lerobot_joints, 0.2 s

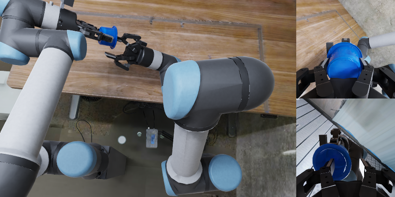R joints -169 -64 131 -151 34 38, 381 168 320, -10 82 56, -75 31 -59, 49. L joints -179 -103 120 -115 -146 35, 401 188 352, 10 -82 -56, -65 -47 59, 57. Camera -11 17 969, 31 1 -95, 9 -100 1
{"right_j1.pos": -169.0, "right_j2.pos": -64.0, "right_j3.pos": 131.1, "right_j4.pos": -150.9, "right_j5.pos": 34.1, "right_j6.pos": 37.6, "right_grip.pos": 58, "left_j1.pos": -179.0, "left_j2.pos": -102.8, "left_j3.pos": 119.6, "left_j4.pos": -115.1, "left_j5.pos": -145.6, "left_j6.pos": 34.7, "left_grip.pos": 67}

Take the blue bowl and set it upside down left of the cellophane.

{"right_j1.pos": -169.1, "right_j2.pos": -63.9, "right_j3.pos": 131.1, "right_j4.pos": -150.9, "right_j5.pos": 34.0, "right_j6.pos": 37.6, "right_grip.pos": 58, "left_j1.pos": -176.5, "left_j2.pos": -103.0, "left_j3.pos": 116.9, "left_j4.pos": -108.7, "left_j5.pos": -145.9, "left_j6.pos": 39.1, "left_grip.pos": 19}
